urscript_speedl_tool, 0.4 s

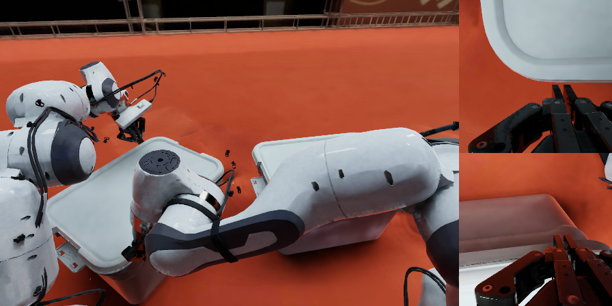R -215 608 384, -28 96 8, -59 -11 -80, 7. L -364 600 888, 24 96 15, -57 26 -78, 8. Camera 885, 0 59 80, 100 0 0

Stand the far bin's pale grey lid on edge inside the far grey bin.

speedl(in_tool([-0.003, -0.005, -0.038, 0.00, 0.00, -0.02]), a=5) # right
rq_move(233) # right
speedl(in_tool([-0.030, 0.002, -0.151, 0.07, -0.02, -0.01]), a=5) # left
rq_move(229) # left
